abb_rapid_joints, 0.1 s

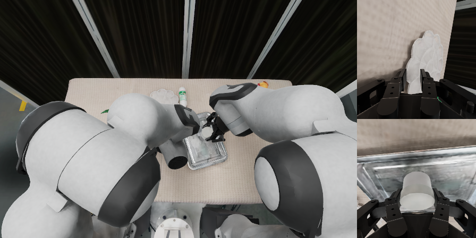R joints 16 15 -8 -144 58 141 -12, 407 -126 48, -10 49 -87, -98 -22 -2, 49. L joints -40 24 9 -141 121 139 59, 477 78 32, 76 23 -61, 58 18 79, 24. Camera 117 -1 893, 39 1 -92, 5 -100 1
T_ROB_R: MoveAbsJ [16.1,14.9,-8.0,-144.4,58.5,141.4,-12.2], vmax, fine, tool0;
T_ROB_R: g_MoveTo 49.5;
T_ROB_L: MoveAbsJ [-39.5,24.4,8.7,-141.0,121.2,139.5,58.8], vmax, fine, tool0;
T_ROB_L: g_MoveTo 23.9;

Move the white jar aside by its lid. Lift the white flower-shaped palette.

T_ROB_R: MoveAbsJ [16.4,9.0,-9.1,-146.7,52.8,139.5,-6.4], vmax, fine, tool0;
T_ROB_R: g_MoveTo 9.4;
T_ROB_L: MoveAbsJ [-38.9,26.0,8.9,-139.7,122.5,139.7,57.9], vmax, fine, tool0;
T_ROB_L: g_MoveTo 0.0;
